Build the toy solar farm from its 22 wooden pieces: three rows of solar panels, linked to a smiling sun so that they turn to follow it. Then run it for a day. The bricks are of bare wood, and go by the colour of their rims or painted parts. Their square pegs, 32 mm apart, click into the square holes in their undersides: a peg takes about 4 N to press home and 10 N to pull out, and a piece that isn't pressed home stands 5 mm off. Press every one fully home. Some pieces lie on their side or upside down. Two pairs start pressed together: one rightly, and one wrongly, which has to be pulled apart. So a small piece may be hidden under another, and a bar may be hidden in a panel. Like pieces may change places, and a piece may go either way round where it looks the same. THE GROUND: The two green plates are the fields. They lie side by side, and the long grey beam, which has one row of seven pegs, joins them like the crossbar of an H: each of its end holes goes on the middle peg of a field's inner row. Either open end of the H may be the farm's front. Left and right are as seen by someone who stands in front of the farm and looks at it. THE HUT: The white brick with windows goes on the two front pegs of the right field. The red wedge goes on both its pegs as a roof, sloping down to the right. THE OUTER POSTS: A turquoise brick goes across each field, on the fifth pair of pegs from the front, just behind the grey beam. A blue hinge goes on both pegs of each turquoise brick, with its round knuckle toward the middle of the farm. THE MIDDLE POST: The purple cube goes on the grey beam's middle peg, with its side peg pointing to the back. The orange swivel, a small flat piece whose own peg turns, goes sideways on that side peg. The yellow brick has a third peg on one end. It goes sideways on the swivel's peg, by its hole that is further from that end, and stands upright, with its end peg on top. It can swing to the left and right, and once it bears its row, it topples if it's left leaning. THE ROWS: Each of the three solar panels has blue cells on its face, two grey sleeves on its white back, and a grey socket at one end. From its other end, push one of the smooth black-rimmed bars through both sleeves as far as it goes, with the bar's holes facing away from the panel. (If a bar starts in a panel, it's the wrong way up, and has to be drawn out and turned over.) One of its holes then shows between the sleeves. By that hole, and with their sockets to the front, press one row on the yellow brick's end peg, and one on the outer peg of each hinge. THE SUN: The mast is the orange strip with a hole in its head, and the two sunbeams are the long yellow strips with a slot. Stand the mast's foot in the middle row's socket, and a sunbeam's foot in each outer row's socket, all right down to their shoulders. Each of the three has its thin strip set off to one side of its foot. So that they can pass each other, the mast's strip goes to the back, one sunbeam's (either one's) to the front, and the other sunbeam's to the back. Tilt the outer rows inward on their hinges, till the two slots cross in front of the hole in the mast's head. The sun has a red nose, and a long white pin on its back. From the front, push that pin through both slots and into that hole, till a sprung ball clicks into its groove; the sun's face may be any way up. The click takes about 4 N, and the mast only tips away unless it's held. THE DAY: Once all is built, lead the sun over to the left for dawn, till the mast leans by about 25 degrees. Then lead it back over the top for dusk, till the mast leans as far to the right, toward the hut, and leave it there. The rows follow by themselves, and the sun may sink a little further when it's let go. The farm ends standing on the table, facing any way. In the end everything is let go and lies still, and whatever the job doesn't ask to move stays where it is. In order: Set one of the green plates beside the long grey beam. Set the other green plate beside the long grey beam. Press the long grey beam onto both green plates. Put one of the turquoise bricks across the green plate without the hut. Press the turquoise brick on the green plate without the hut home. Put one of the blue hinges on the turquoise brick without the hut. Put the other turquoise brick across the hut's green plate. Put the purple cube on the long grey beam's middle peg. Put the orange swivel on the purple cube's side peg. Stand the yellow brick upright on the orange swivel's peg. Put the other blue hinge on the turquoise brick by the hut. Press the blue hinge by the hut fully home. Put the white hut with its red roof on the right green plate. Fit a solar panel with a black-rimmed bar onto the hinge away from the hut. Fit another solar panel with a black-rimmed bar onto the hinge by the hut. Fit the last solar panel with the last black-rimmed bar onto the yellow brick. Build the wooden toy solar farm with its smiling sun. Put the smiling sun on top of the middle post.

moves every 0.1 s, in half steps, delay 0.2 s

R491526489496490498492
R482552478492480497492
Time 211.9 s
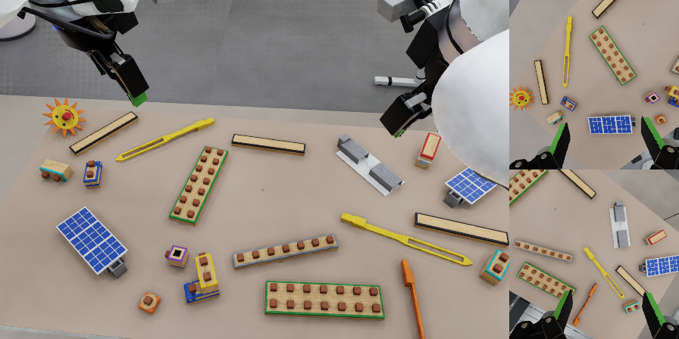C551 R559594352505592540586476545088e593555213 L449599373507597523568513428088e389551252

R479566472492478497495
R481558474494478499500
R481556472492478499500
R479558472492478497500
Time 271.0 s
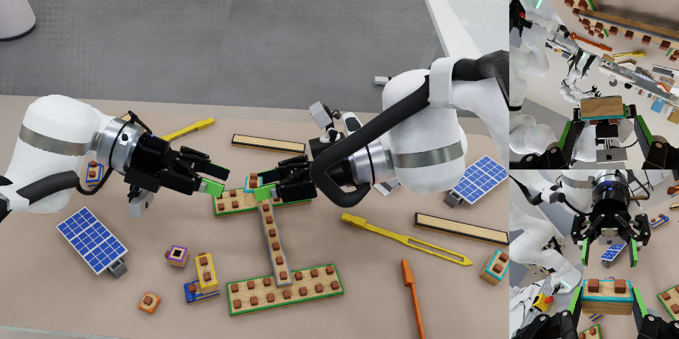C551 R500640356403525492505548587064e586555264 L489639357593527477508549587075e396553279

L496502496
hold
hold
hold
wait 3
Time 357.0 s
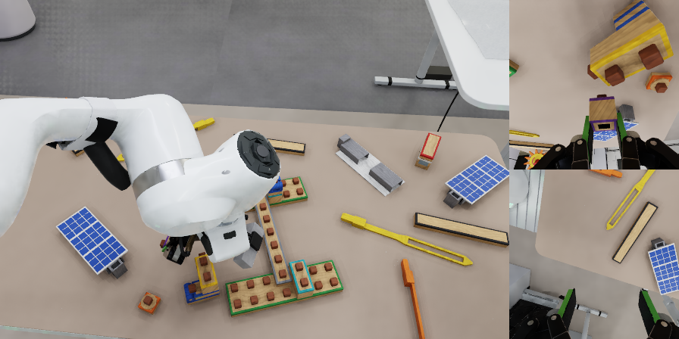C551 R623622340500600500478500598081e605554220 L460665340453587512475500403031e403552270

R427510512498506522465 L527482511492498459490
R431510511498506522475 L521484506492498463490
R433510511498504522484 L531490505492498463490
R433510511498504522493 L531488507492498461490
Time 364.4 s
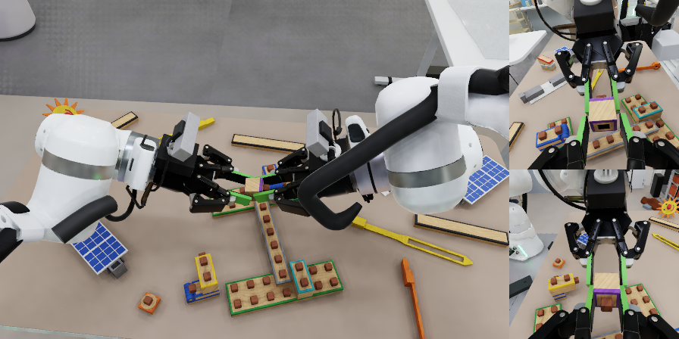C551 R502641355409540508509499600031e592552253 L498642355593536493492501400043e391552273

L470488501
L478492500
L484494500
L480492500
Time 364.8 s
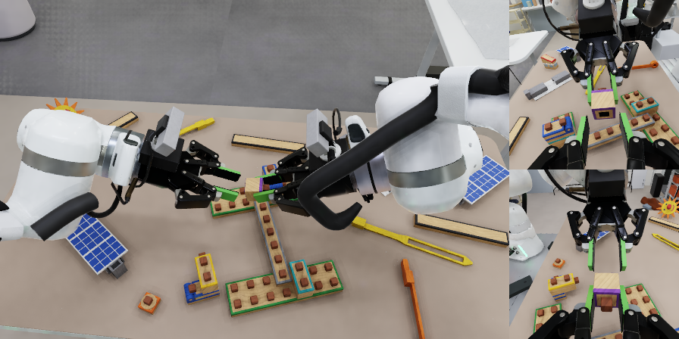C551 R502641355409540508509499600031e592552253 L493640356593536493492501400043e387551271

L482494498
L486496499
L486494499
L484494502
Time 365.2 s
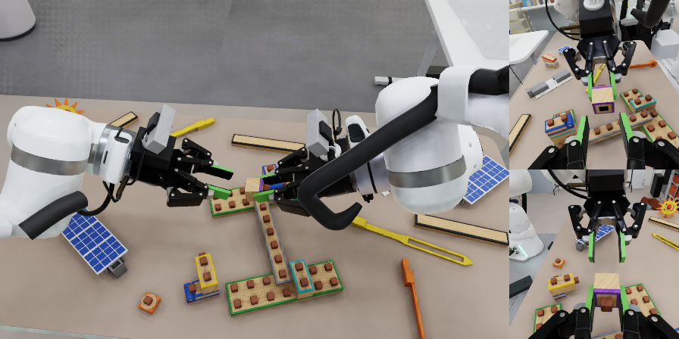C551 R502641355409540508509499600031e592552253 L489639356593536493492501400043e385551270

L486494499
L494498499
hold
hold
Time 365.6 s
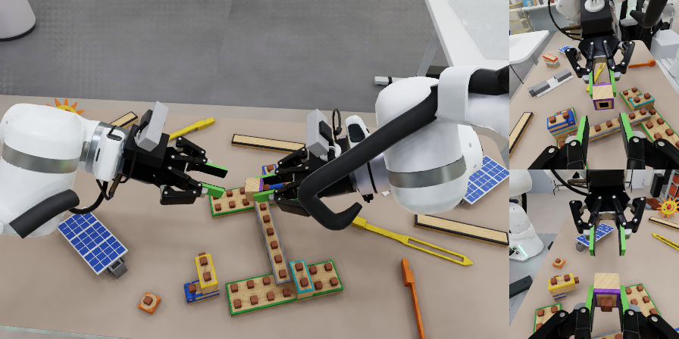C551 R502641355409540508509499600031e592552253 L487638356593536493492501400043e383551269

hold
R502508500500496484490 L476492500494494505500
R506516497501494468490 L452486503491488511500
R502516498502494462490 L438480502488480517500
R502514496502494464490 L443486498484474520500
R510518497502494464490 L450492499484472522500
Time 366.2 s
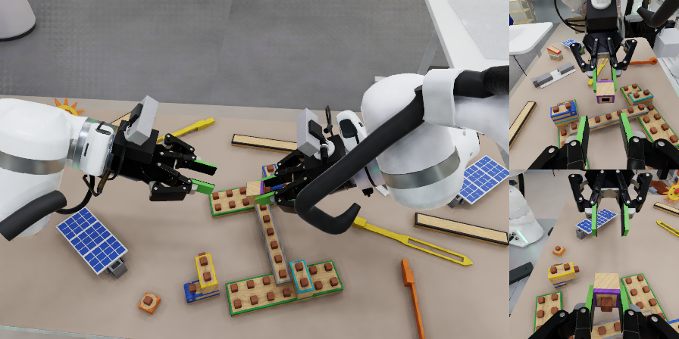C551 R503644355415553506506498600031e591552253 L480636357591540497499495400043e379552265

R508516499502494462490 L448492499484474520500
R506516499502496462490 L446490500484474520500
R506518499502496462490 L446492500484474522500
R508518501502494464490 L447492497484474522500
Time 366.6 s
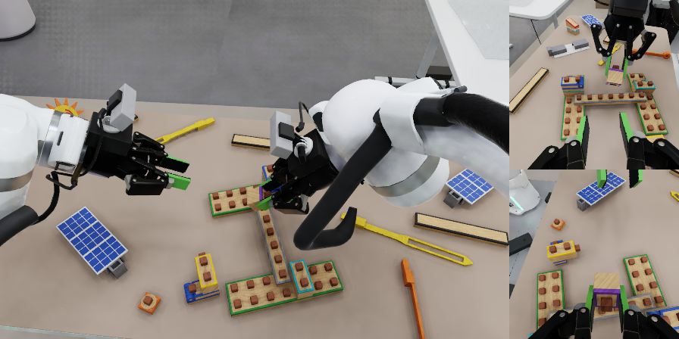C551 R504647354433574504500495600031e590552252 L469634357584553509520484403043e370553253

R508518501502494464490 L446490500482474522500
R508516501500494462490 L444492500482472522500
R508514499502494462490 L445490498482474522500
R508514501502496462490 L445492498484474520500
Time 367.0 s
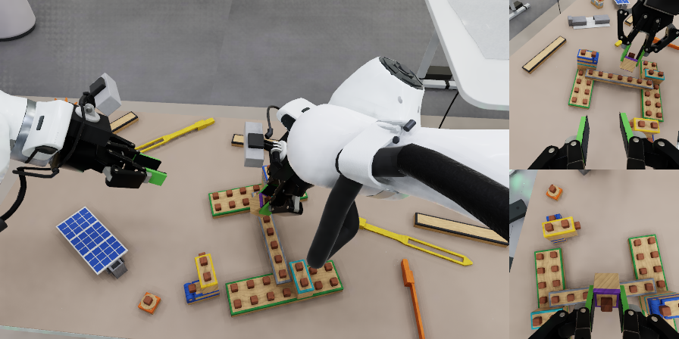C551 R505652354455589503494494600031e587552254 L458632358572567517542477412043e370555241

R508516501502496464490 L446490500482474520500
R506516501502494462490 L448490499482474522500
R506514503502494464490 L448488499482474522500
R506514501502496464490 L446488500484474522500
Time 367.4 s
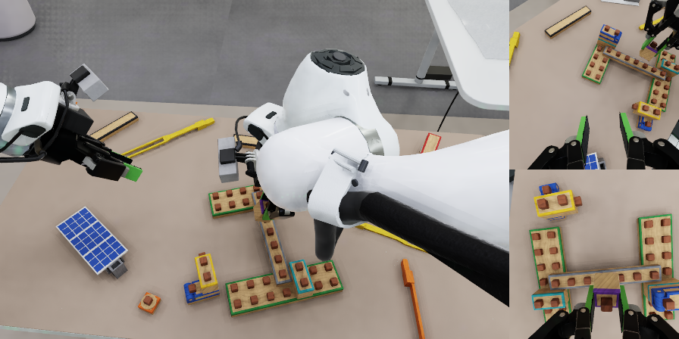C551 R507655353481598502488495599031e582553257 L446630358558579521562474426043e375557232

R506514501502496464490 L444490500484474522500
R506514501504494461490 L446490500482472522500
R502512502504494461490 L448488499482474520500
R504526504503496472490 L448488501482474520500
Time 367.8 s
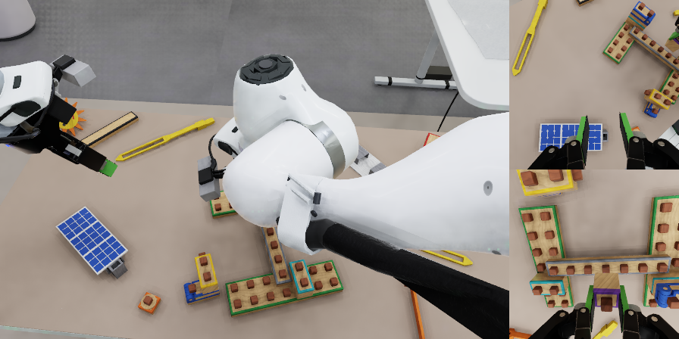C551 R508659353508600504482498598031e575556262 L434628358540589520579477443043e382557228

R502538504502498482490 L446490504482474520500
R504528504501500494490 L448490501482474522500
R498504502 L448488501482474522500
R498490500 L452488501484476520500
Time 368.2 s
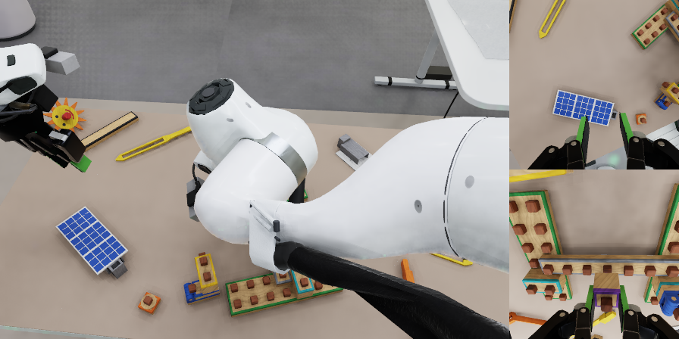C551 R509665353526597506479500598031e569559266 L423626358523596514592483463043e388556230

R502496498 L460490502486480516500
L468494501489484511500
L484496502495492507500
L488496501496494504500
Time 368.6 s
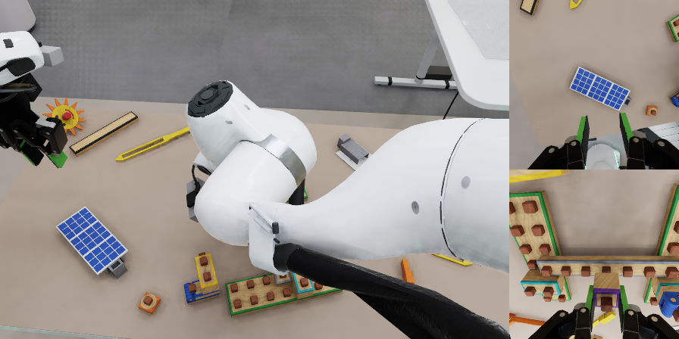C551 R509665353525597506479499598031e568559266 L413624358509599506598492481043e393555234

L486496499495494507500
L482496500495494507500
L486496503494494505500
L486498501496494504500
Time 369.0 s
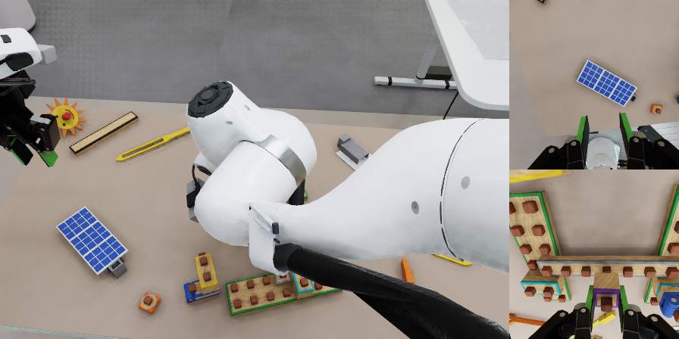C551 R509665353525597506479499598031e568559266 L410623357504600503599496486043e394554236

L486496501496494504500
L486496501496494504500
L492498501
hold
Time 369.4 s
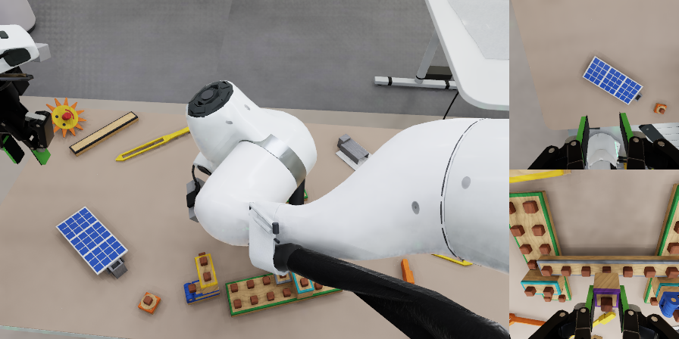C551 R509665353525597506479499598031e568559266 L407622358501600501600499491043e395554237

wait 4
R500506502
R500512502
R500516502
R498514502
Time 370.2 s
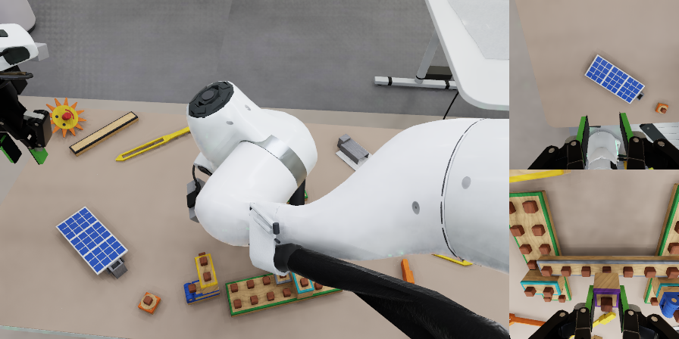C551 R509666353525597506479499598031e568559266 L406622358500600500600500492043e395554238

R498510502
R498506502
R498508502
R498508502
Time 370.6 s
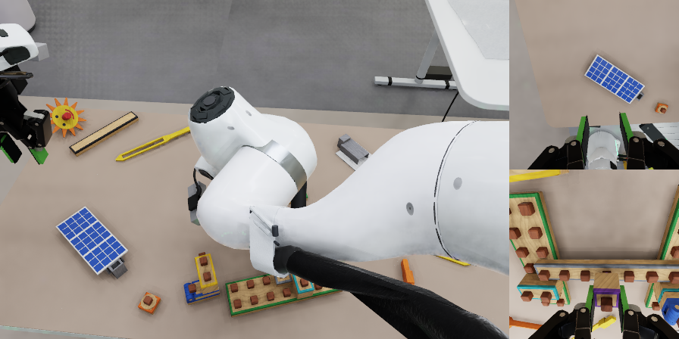C551 R509668353525597506479499598031e568560267 L406622358500600500600500492043e395554238

R500510502
R500508502
R500508502
R500508502
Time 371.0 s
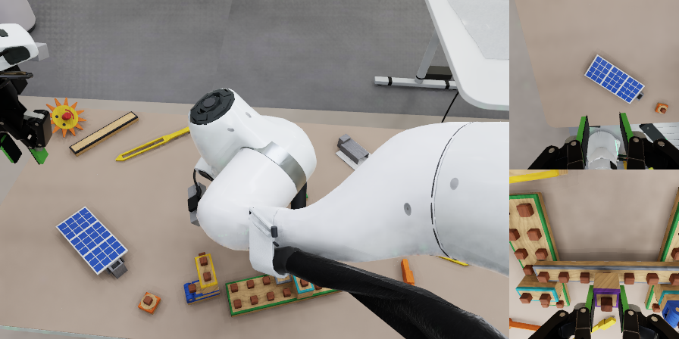C551 R509669353525597506479499598031e568560267 L406622358500600500600500492043e395554238

R500508502
R500506502
R500506502
R500506502
R500506502
R500506502
R500506502
R500506502
R500506502
R500506502
R502498502500500502490
R502490502500498504490
R502490500
R500490498
R498494498
R500496498
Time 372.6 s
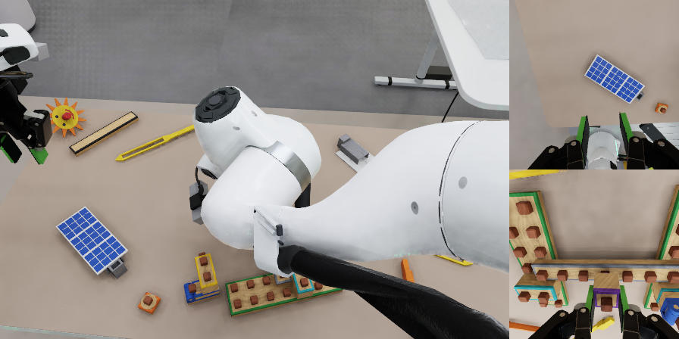C551 R509668354523597507478499598031e569559267 L406622358500600500600500492043e395554238

R500496498
R500496498
R500496500
R500496500
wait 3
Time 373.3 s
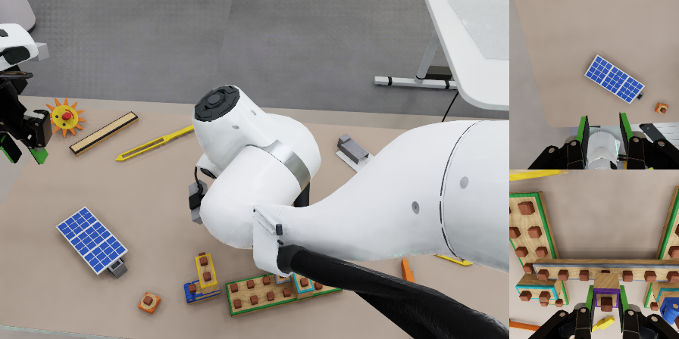C551 R509668354523597506478499598031e569559266 L406622358500600500600500492043e395554238

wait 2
R500500500
R500504500
R500508500
R502508500
R502508502
R498506502
R492504501
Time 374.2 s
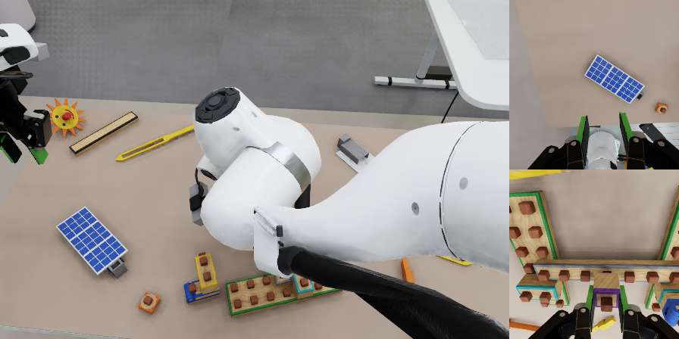C551 R509668353523597506478499598031e569559266 L406622358500600500600500492043e395554238

R494502501
R498502502
R502506504
R500508504
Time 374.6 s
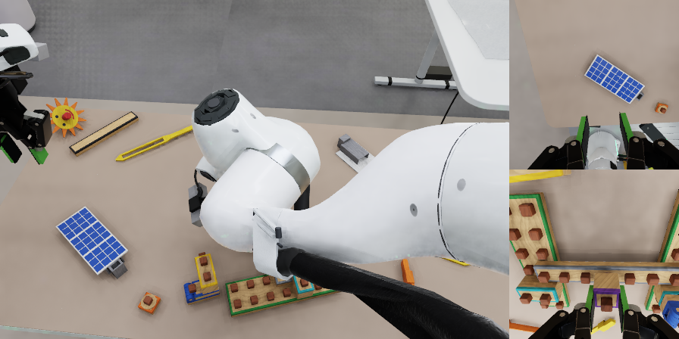C551 R509669353523597506478499598031e569559266 L406622358500600500600500492043e395554238

R498508502
R498508502
R498506500
hold
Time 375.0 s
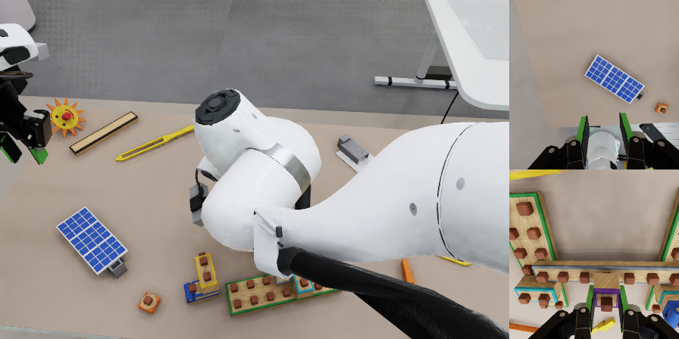C551 R509669353523597506478499598031e569559267 L406622358500600500600500492043e395554238

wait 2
R498506500
R500510500
R500512502
R500510502
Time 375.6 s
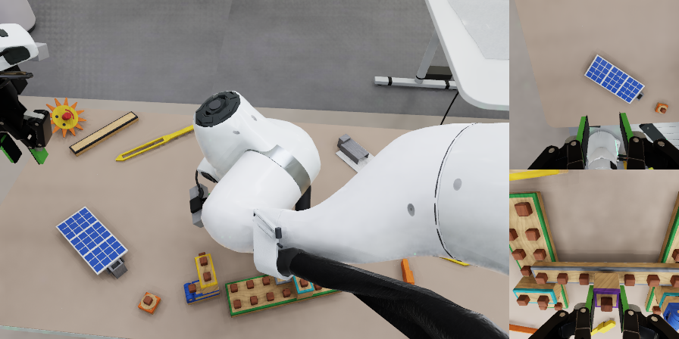C551 R509670353523597506478499598031e568560267 L406622358500600500600500492043e395554238

R500512500
R502512500
R502508500
R500506500
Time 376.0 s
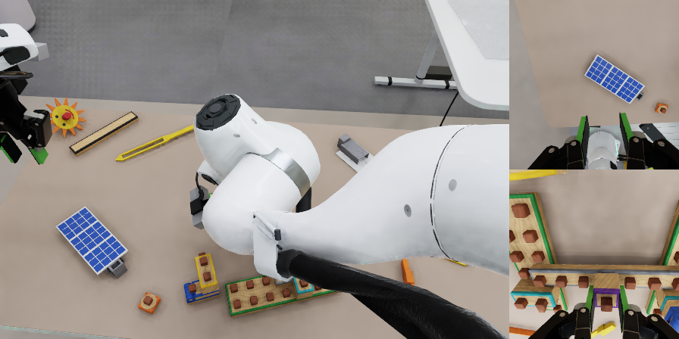C551 R509671353523597506478499598031e568560267 L406622358500600500600500492043e395554238

R500502502
R500500502
R500500502500502500517
R500500502500502500517
R500500502500500500517
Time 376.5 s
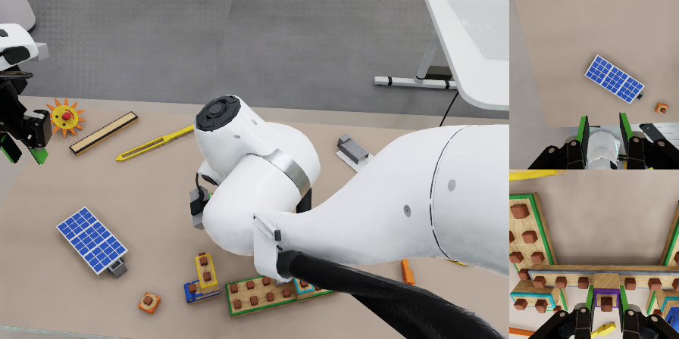C551 R509671353523597506479499598031e568560267 L406622358500600500600500492043e395554238

R498498502500500500510
hold
hold
hold
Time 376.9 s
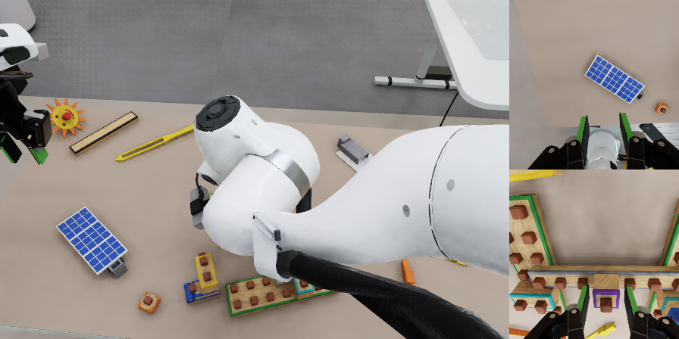C551 R509672353523597506479499598048e568560267 L406622358500600500600500492043e395554238

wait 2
R500494500
R498490500
R494476499
R491464495
R491450493
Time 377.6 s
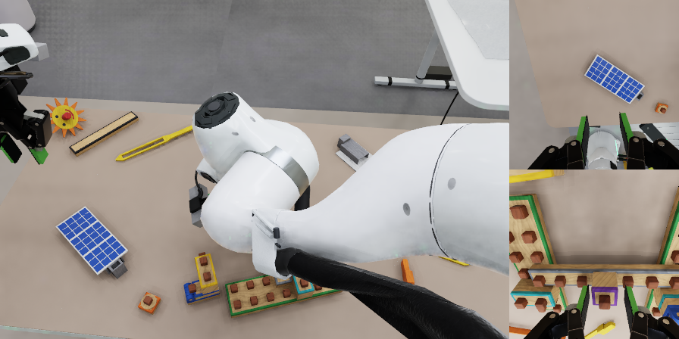C551 R508670354523597506479499598048e568560267 L406622358500600500600500492043e395554238

R489446493
R474452485498490500500
R459460472498478500500
R448476463500476500500
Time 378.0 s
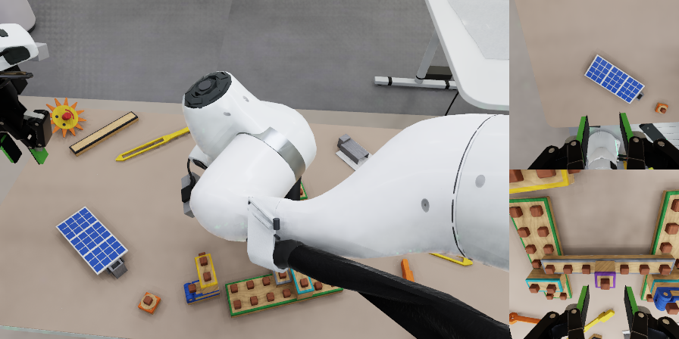C551 R506660353523597507478499597048e569559265 L406622358500600500600500492043e395554238

R450484463502478498500
R448490465502476498500
R446492465500476500500
R444496467500478500500
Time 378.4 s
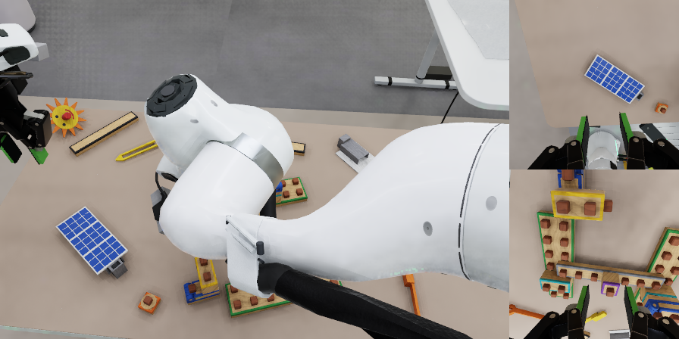C551 R495655345522597510461499592048e568558263 L406622358500600500600500492043e395554238

R447498469500476498500
R444500467502476498500
R444498465502478500500
R446498465500476500500
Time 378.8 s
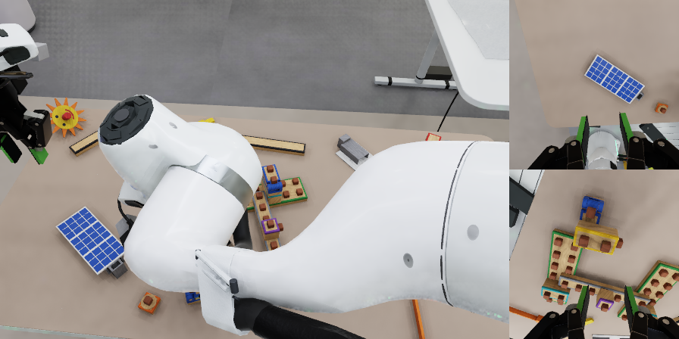C551 R483655337520597514445500583048e565559262 L406622358500600500600500492043e395554238

R444500467500476500500
R444504467502478498500
R442506468502476500500
R444508465500476500500
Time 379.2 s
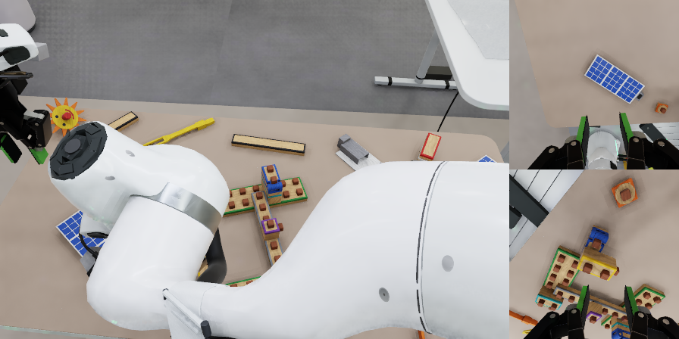C551 R471654330518597517431500572048e561561261 L406622358500600500600500492043e395554238

R445508469500476500500
R445514469502476498500
R445520469502478500500
R470514483500488500500
